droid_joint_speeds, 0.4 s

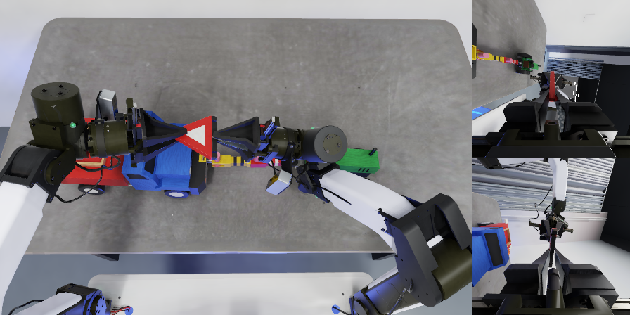R joints 30 95 49 77 -59 -67, 283 19 313, 0 97 24, -2 -24 97, 8. L joints -12 71 67 -25 63 -66, 278 85 329, 19 -95 -24, 12 -22 97, 10. Camera 9 -5 835, 41 -1 -91, -1 -100 1

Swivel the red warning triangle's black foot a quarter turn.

[-0.18, -0.03, -0.14, 0.26, -0.15, 0.40, 0.59, 0.23, 0.15, 0.33, -0.84, 0.01, 0.74, 1.00]
